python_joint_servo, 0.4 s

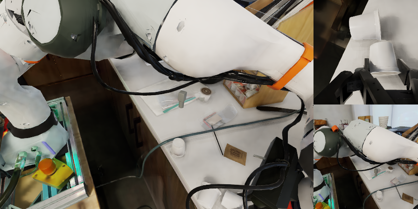R joints -35 56 -32 -61 29 83 3, 409 -496 27, -18 45 -88, 93 36 0, 45. Camera 170 -541 483, 34 66 -67, 89 -46 0
arm.servo_j([-0.615, 0.980, -0.554, -1.059, 0.513, 1.445, 0.052])
arm.gripper.move(0.045)

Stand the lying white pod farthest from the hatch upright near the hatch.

arm.servo_j([-0.410, 0.694, -0.623, -1.375, 0.403, 1.581, -0.016])
arm.gripper.move(0.005)
